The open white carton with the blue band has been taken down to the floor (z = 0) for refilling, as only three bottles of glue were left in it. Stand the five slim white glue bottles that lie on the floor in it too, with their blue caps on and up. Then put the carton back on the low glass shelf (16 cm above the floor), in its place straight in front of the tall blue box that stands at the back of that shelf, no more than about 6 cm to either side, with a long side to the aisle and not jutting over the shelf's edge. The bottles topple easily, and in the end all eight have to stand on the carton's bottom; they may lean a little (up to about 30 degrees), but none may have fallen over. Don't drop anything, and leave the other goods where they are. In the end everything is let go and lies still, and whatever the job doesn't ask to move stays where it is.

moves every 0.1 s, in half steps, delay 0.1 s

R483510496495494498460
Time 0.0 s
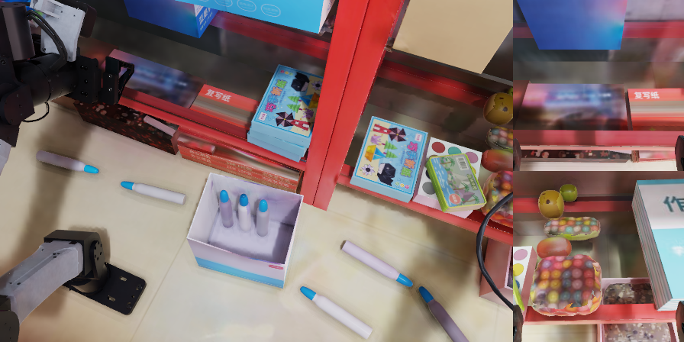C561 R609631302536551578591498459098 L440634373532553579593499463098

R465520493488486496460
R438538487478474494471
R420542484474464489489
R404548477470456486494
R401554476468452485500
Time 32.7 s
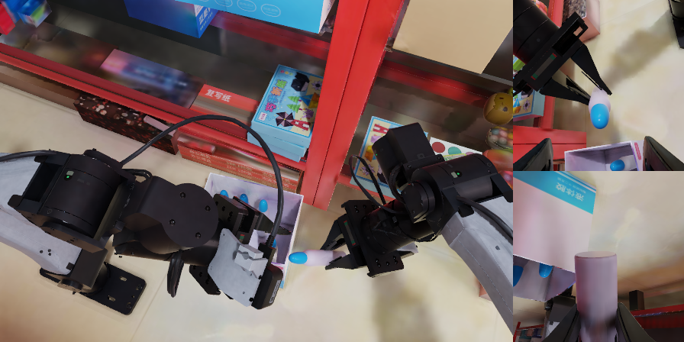C561 R527659298445583492527508404022 L509636295582557504469552420058

L548566502503502512500
L540564498501504513500
L530554499502504510500
L516540498501502508500
L507532497501502508500
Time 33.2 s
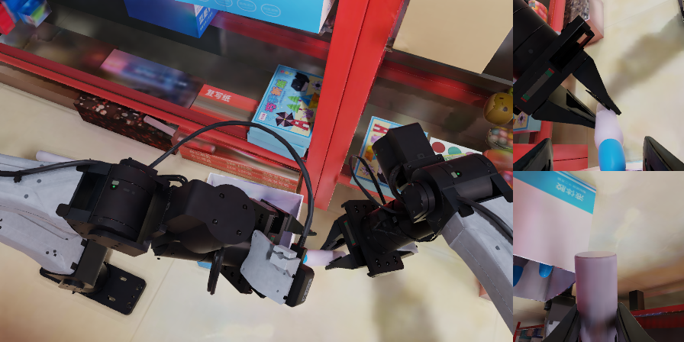C561 R527659298445583492527508404022 L517643295581558504467552421058

L504528498501502508500
L502526499500500506500
L504526498500500506500
L502526499501500508500
L502522499500500506492
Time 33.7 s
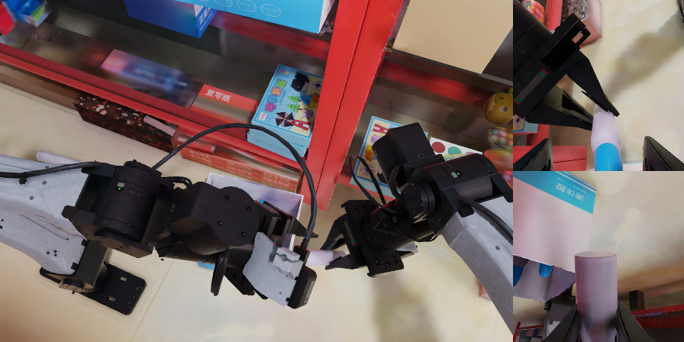C561 R527659298445583492527508404022 L517644295580559504466551421058

L499514498500500504492
L499508498501500502460
L500502500500500500460
L500502500500500500469
L500500500500500500482
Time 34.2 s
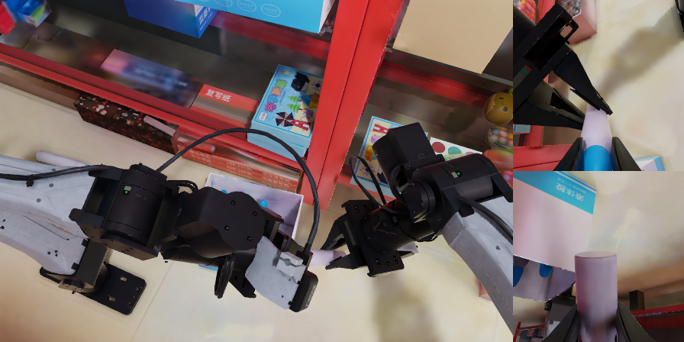C561 R527659298445583492527508404022 L517646295579561504465551421018

L501500502500500500483
L501500502500500500483
R502502499500500500527
R502502499500500500526
R512486502500500500520
R520470502
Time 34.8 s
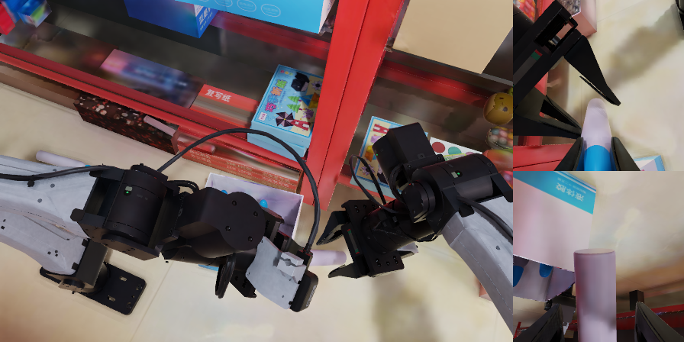C561 R527659298445583491527508404047 L517646295579561504465550421017

R523464508508498503500
R518470512516496508500
R517482499527490513500 L488484507498498501490
R518484490537486517500 L476472514497496503490
R523494477548476511500 L453446528492494506490
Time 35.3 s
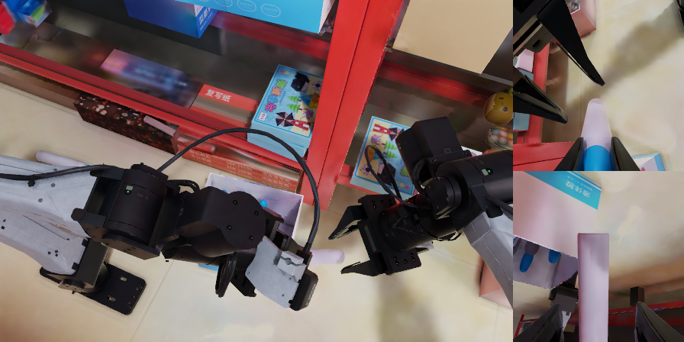C561 R532653298441581500527520406047 L515649297575565505463549421017

R527504471555468501500 L441406535487490499490
R529508477560456484500 L426386541481488497490
R531510487563450470500 L415392542478486498490
R534516503564446456511 L409418542475484508490
R536522509562446446511 L408436538475484513490
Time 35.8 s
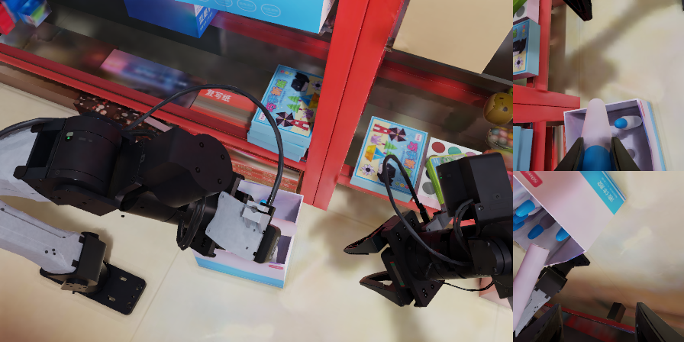C561 R537650294444580519550551430053 L497638307565576507465538414017

R538524513560444441505 L418454532476486514490
R540524518558444437500 L426466524478486514490
R541522522558446435500 L445482514479490513490
R542522524557446433500 L460494508483494511490
R544520523554448432500 L478512500485496511490
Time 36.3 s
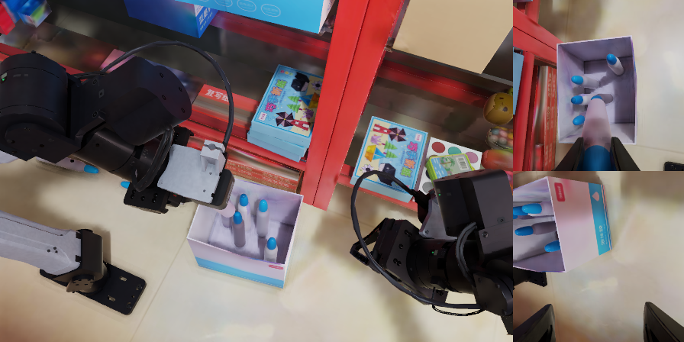C561 R542650296462585537584549475057 L481636315550586504473520406017

R543518525552450431500 L491524495487498510490
R540518524546454433500 L496528491490500506490
R537518521543458437500 L496534491492500506490
R533516517536466446500 L498518494
R528514515528470452500 L498502494
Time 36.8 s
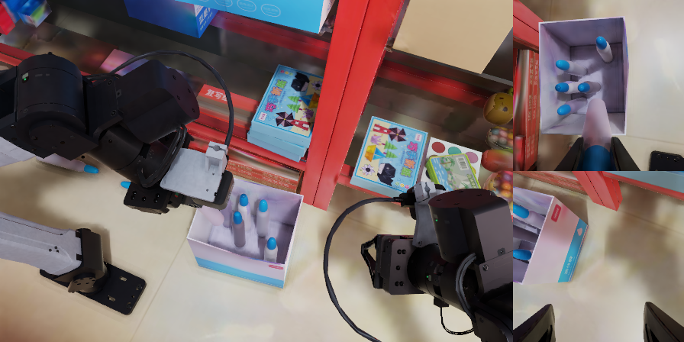C561 R547650300476580556597519514057 L480642314544590500473513405017

R523514514521478461500 L496494495
R518518512515484468500 L498494494
R514518507508490477500 L498494494
R509516505502494484500 L498494494
R507516506500498489500 L498496496
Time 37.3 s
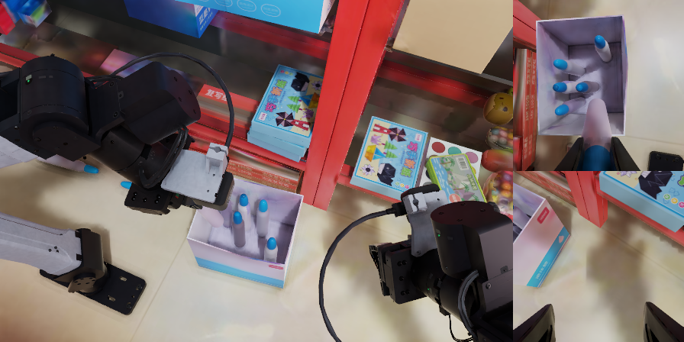C561 R549650301481577562597504525057 L480641314545589499473513405017

R504516505499498492500 L499498498
R504516505499500492500
R502514504
R502508504
R501504502
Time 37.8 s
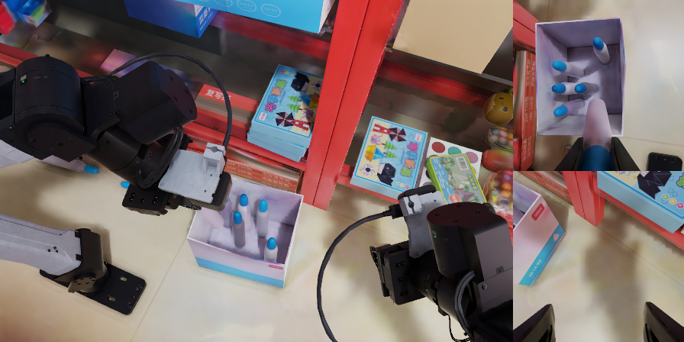C561 R550651301484577562597500526057 L480641314546589499473513405017

hold
hold
hold
hold
L504514505497500508490
L508528508493498514490
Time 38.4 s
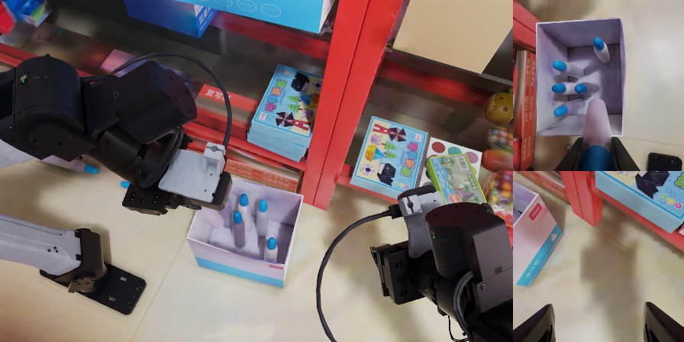C561 R550652301484577562597499525057 L480641314546589499474512404017

L516554513487500521490
L521576513483500527490
L519590509485502521490
L515596505489504515490
L504592500493506509490
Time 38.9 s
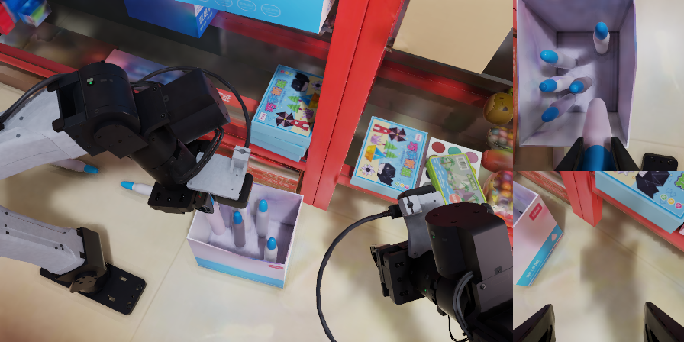C561 R550652301484577562597499526057 L483656317535593492477501403017

L500588496497506508490
L496578495498506505490
L493568494
L495556493
L496548495
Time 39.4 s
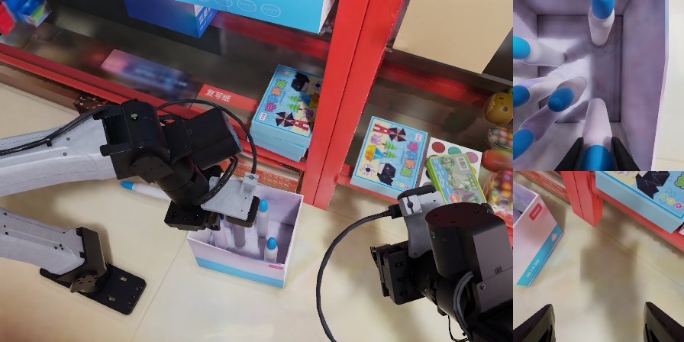C561 R550652301484577562597499526057 L484673317532594490477498403017

L496540495
L496534495
L498524496
L501518497
L503510497
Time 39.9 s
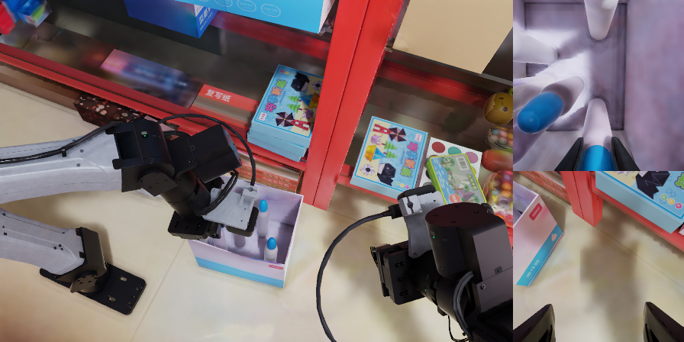C561 R550652301484577562597499526057 L483680317532594490477498403017

L501506497
L501506497
L501506497
L501506497
L501506497
L500506496500504500514
L499506498500504500511
L497506497501502502508
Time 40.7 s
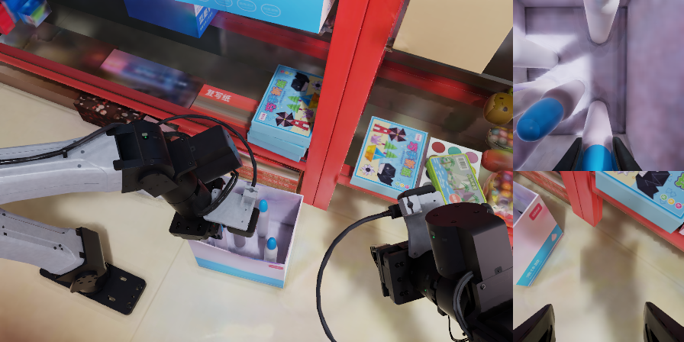C561 R550652301484577562597499526057 L484681317532594490475498403028

hold
L506490500
L512482504
L515466505
L518446506
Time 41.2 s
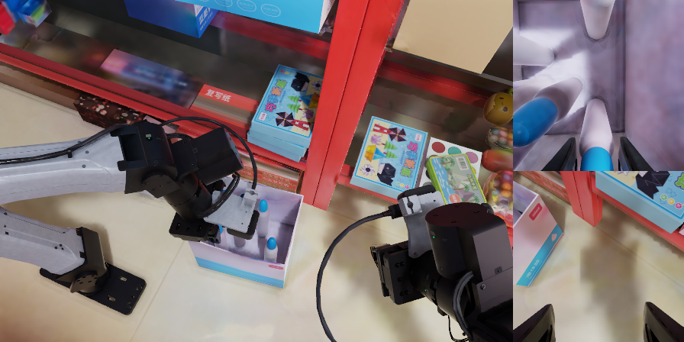C561 R550652301484577562597499526057 L484681317530595489475497403028

L515428505
L512418504
L512416504502500495520
L513418505503500492520
L504432509503502492510
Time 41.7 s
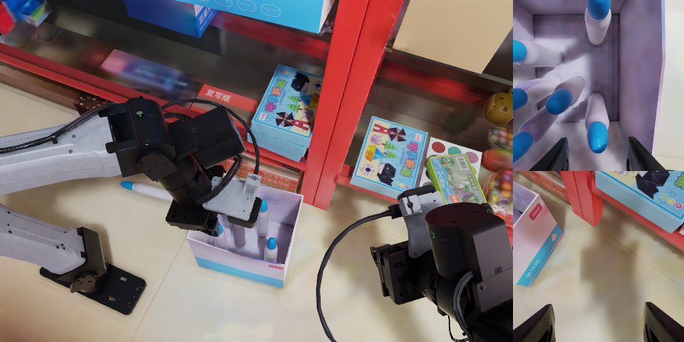C561 R550652301484577562597499526057 L484668317530595489475497403047

L493440514503502492500
L476454525504502494500
L463462535506502493500
L449472543507502491500
L437478546509504490500
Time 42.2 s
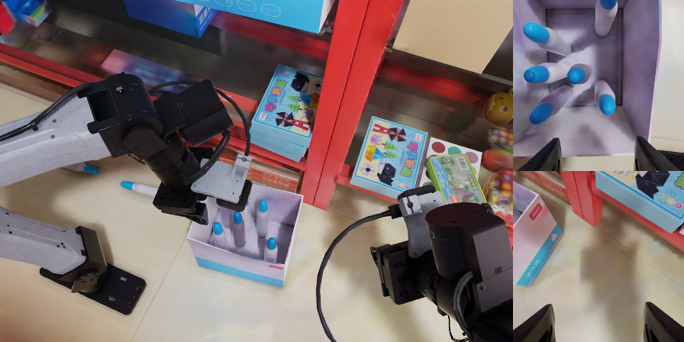C561 R550652301484577562597499526057 L478662323531595490476498403047

L423500549510506494500
L412522549508508499500
L409540553509510501500
L407548554510512498500
L412554549510514498500
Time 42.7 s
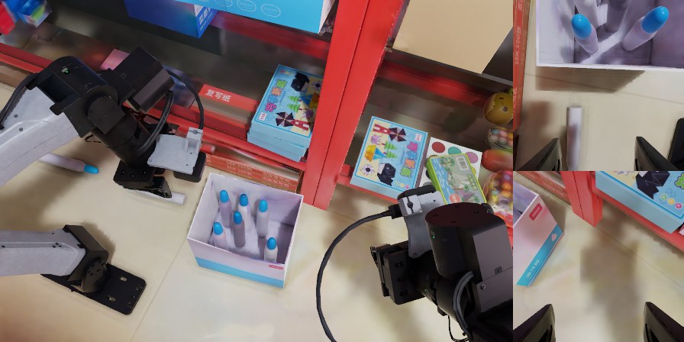C561 R550652301484577562597499526057 L462666334532595496481502402047

L422556547510516498500
L440556544511518495500
L449558539509516496500
L466560527504516498500
L481560521501514497500
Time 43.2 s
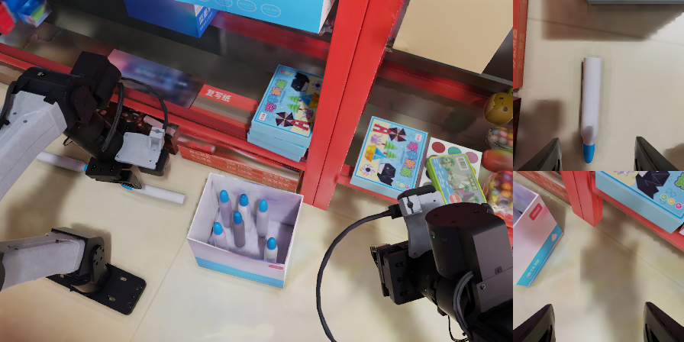C561 R550652301484577562597499526057 L446681346532595500478507403047

L498556510498512496500
L509552501497510497500
L511540495497506497500
L513530495
L510514494
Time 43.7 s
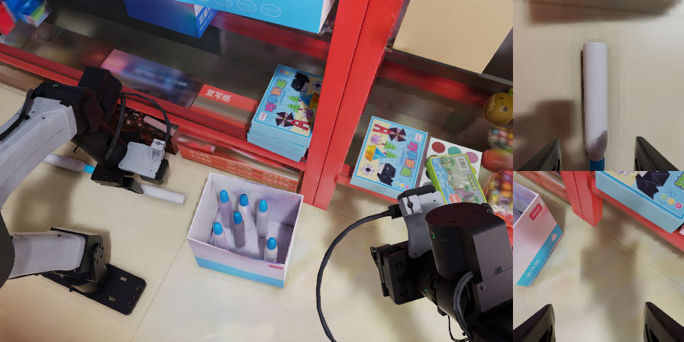C561 R550652301484577562597499526057 L445691348533594498474508404047

L508506494
L507502497
L507500497
L507500495
L505500496
L506500498
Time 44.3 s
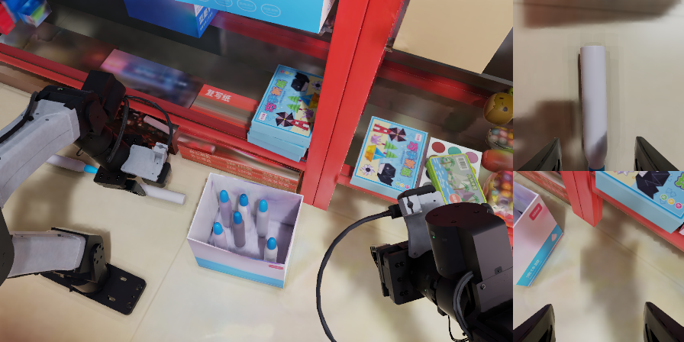C561 R550652301484577562597499526057 L446692347533594498472508404047

hold
hold
hold
hold
hold
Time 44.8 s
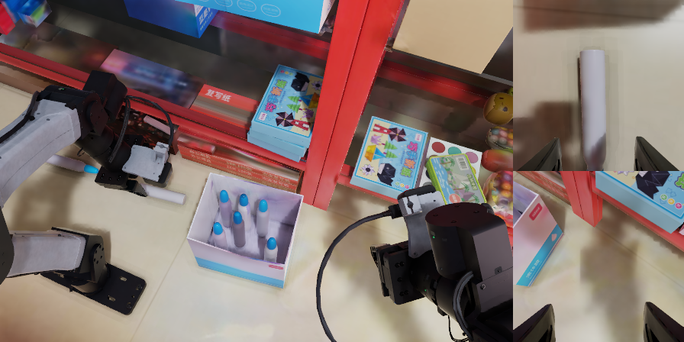C561 R550652301484577562597499526057 L447692347534594497473507404047

L510518502
L519536505
L522552502
L521558498
L517554495496496502500
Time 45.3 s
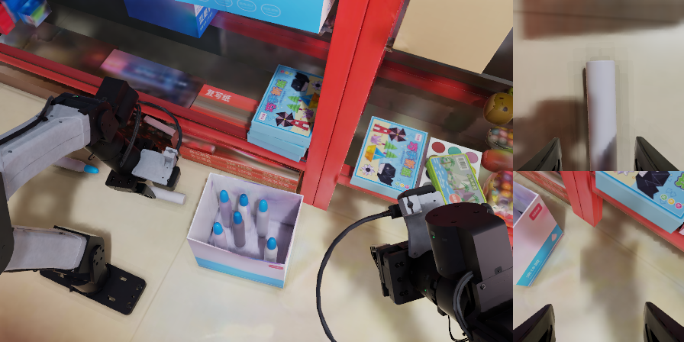C561 R550652301484577562597499526057 L451699348535594498471509405047

L512548493496496502500
L507536495496496502500
L505526496
L502514499
L500508500
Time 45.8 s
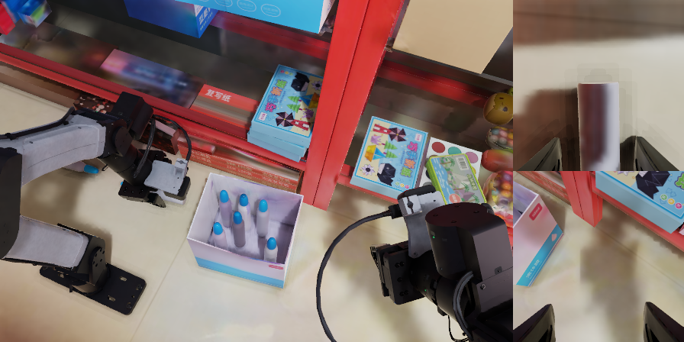C561 R550652301484577562597499526057 L453707347535594497473507404047

hold
hold
L498502501501500502495
L498502501501500502495
L498502501501500502460
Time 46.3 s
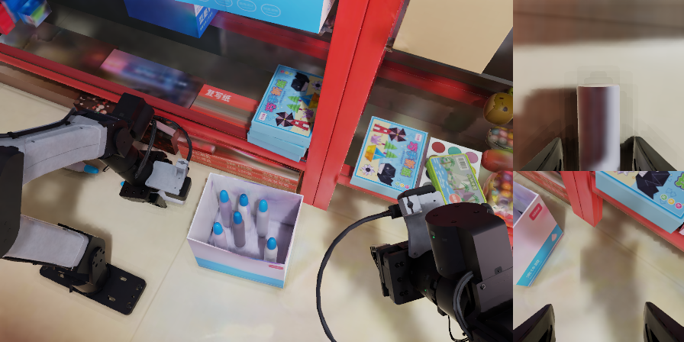C561 R550652301484577562597499526057 L453707347535594497473507404043

L496502502501500502460
L496500502501500502478
L496500502501500502479
L494480500501500502479
L490460502
L490448508502492499490
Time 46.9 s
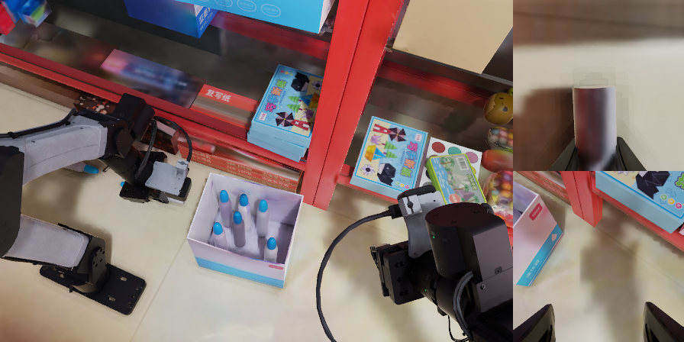C561 R550652301484577562597499526057 L452707344533594493473502404022

L498438527508484494490
R483494501506492498500 L501436528504466488490
R464488502510482494500 L503438518498450484490
R436478503519472488500 L513434505490434476490
R419472503525464481500 L521428493486422471490
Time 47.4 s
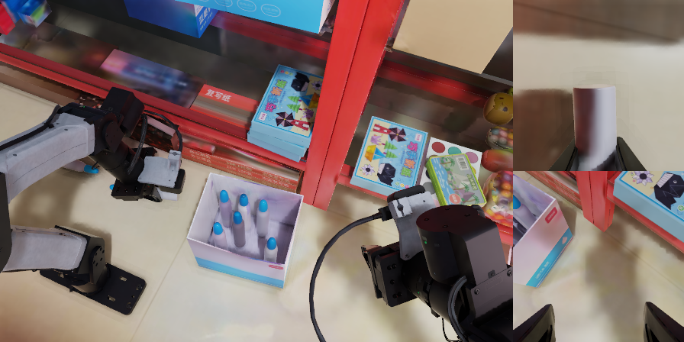C561 R543650301478574564594497535057 L451699345537593498492501400022

R405466505531460474500 L527430482479418470490
R402458508535458470500 L532436472473416470490
R399448512540458471500 L532446467464418471490
R397440512544458471500 L533452465461420473490
R394442511545456468500 L531456465455422475490
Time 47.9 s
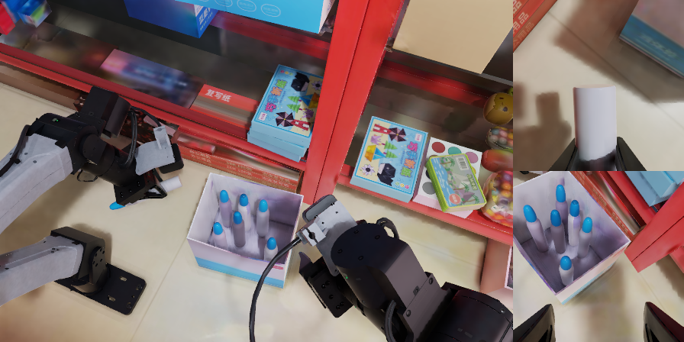C561 R518646301465566567575476562057 L456688339549587508540487409022

R394440511545456468500 L530456468452422479490
R393444514545454466500 L526452474447420481490
R390450517544452465500 L525444481446418484490
R396460521541452463500 L527434491444414484490
R402470525539452462500 L526430496440414486490
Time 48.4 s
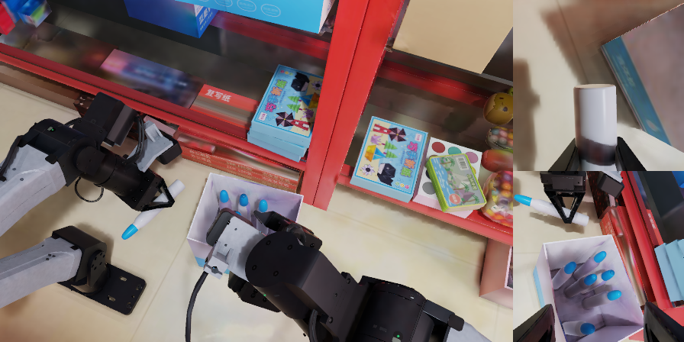C561 R496640302455556569549452572057 L460683333551586504571461441022

R418484532530454462500 L524430496434412488490
R426494535524456464500 L525432498433414489490
R441502535518462471500 L525434498433418489490
R456506540514470477500 L523434499434420488490
R472502537509480485500 L522436500440426490490
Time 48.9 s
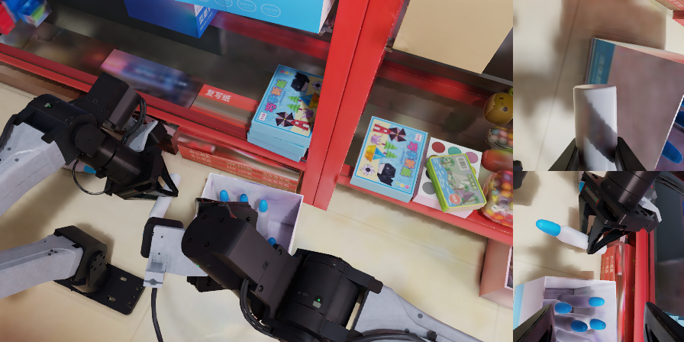C561 R479643308450559563514434574057 L465673331552585493585449511022

R476494531508488494500 L520438500446432490490
R485486521506492500500 L517444504455442491490
R492482516504496500500 L515450505459450491490
R496478517 L513456505471460493490
R498480516 L511462506479470491490
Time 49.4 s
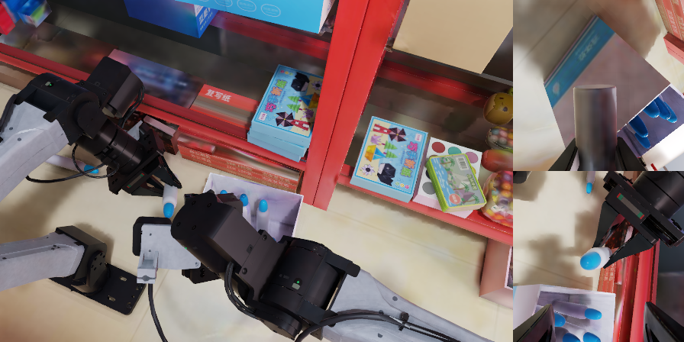C561 R477645310449560561509432573057 L467667331555582487575457550022

R498484516 L507466506488480492490
R500484515 L505470507493488494490
R500488511 L505472507500492494490
R500494506 L505474507501494493490
L505476507503496492490
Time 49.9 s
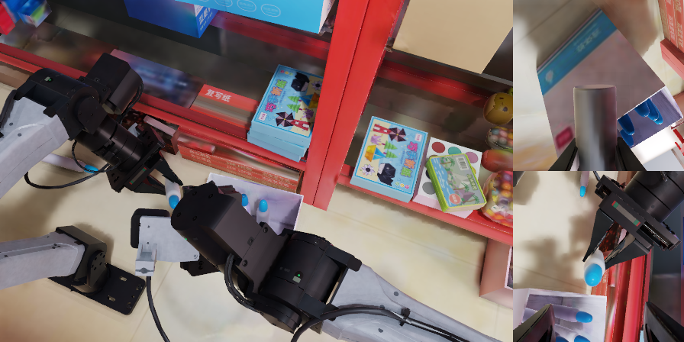C561 R476643312448558562509431572057 L468665331557581486570462561022

L504474505503496492490
L504478505504498494490
L501484502
L500492500
hold
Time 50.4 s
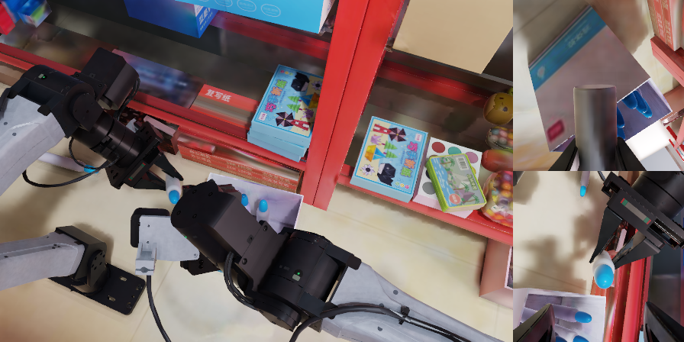C561 R476643312448559562509431572057 L468662332559580488567459562022

hold
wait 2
R490510517
R480522534
R470534543
R466536542
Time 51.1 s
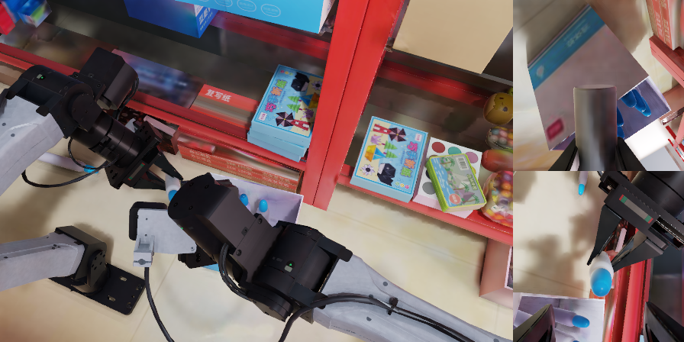C561 R475645316449559562509432573057 L468662332560579488567459562022

R467526531
R473516524
R484504513
R490496506
R494490502
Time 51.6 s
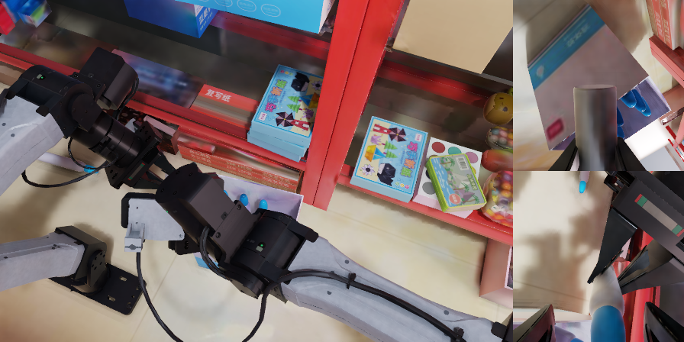C561 R470651321449560561508432573057 L468662332560579488567459562022

R494492502
R494494502
R494494502
R496496502503500501492
R498498501501500502492
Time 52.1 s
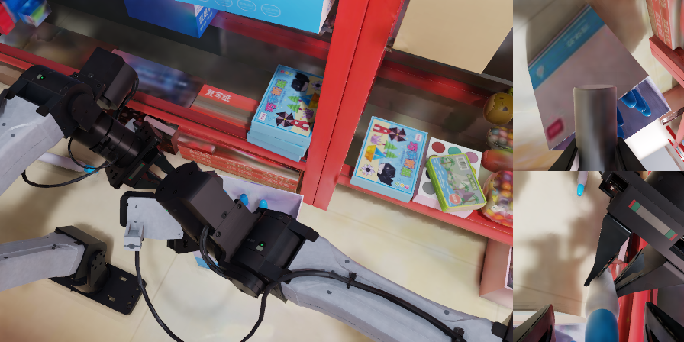C561 R470650322448559562509432573054 L468662332560579488567459562022

R498500501501500502460
R500500500500500500460
R502502499500500500469
R502504499499500498480
R502504499499500498480
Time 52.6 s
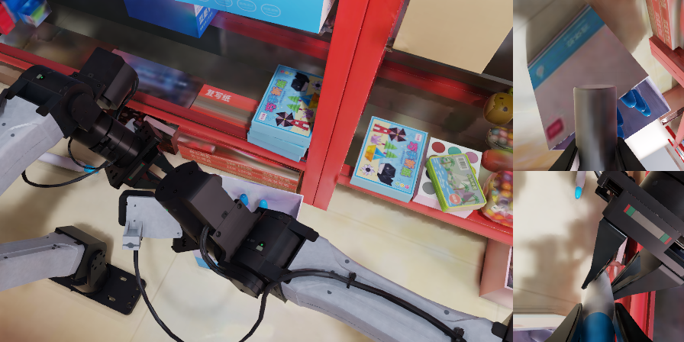C561 R469650322448558562509431572020 L468662332560579488567459562022

R502502499500500500480
L500502500500500500527
L500502500500500500527
L486484504498500501521
L474468506
L463452515507494506500
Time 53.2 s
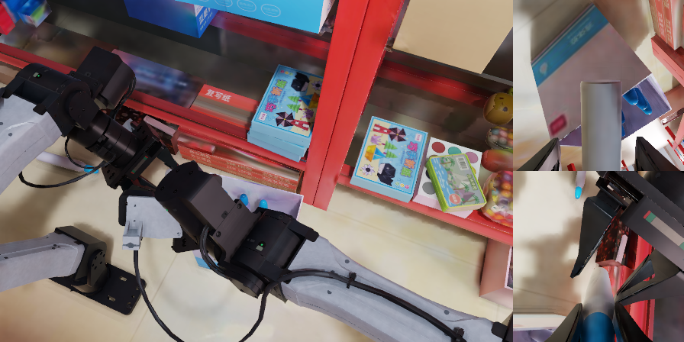C561 R469650322448558562509431572020 L467660332559580487567461563048

L459448521515490509500
R512488497495500504490 L449462528518482518500
R524472495491500510490 L437478537519478525500
R545446488483502516490 L421502546516472532500
R561416479476502525490 L408518555514470540500
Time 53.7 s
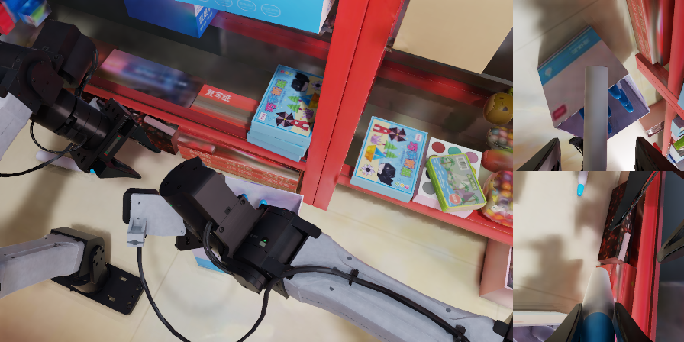C561 R473651322449562559508435576020 L456650337553585503560460569048

R569398474469506530490 L393534560509470544500
R570392471466510533490 L381544562506472545500
R573404463459514526490 L374552563500474548500
R576420458451516518490 L373560564498478546500
R564434461450518510490 L372566562495480545500
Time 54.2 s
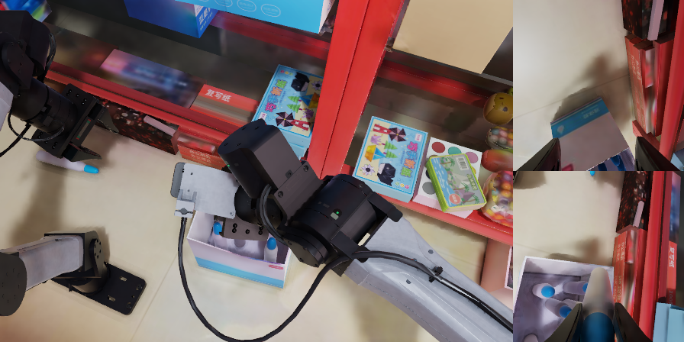C561 R490642318450573546518456588020 L438655349532593517551468580048

R549444467453518507490 L373572553488480544500
R526474479456516503490 L374580541485480543500
R512504486456514499490 L377586538483478542500
R501522491464512497490 L383594531480478541500
R493524494474510500490 L389598524477476540500
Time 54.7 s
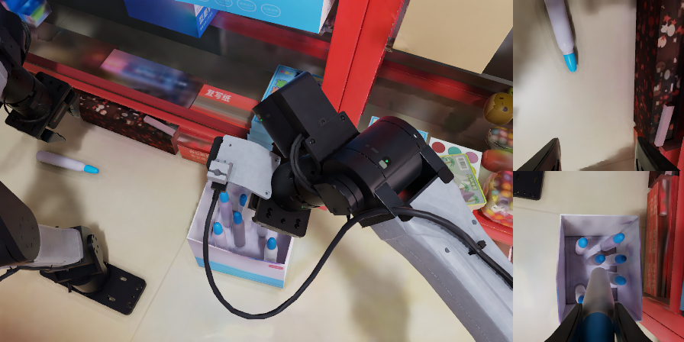C561 R501638313459588524528487595020 L413668365503598520541481589048

R493518494484508502490 L407602510477476538500
R495512493491506504490 L422604500478476535500
R498508494494504502490 L443594489480478530500
R500506494494504502490 L457586481479480524500
R500500494 L471570477484486518500
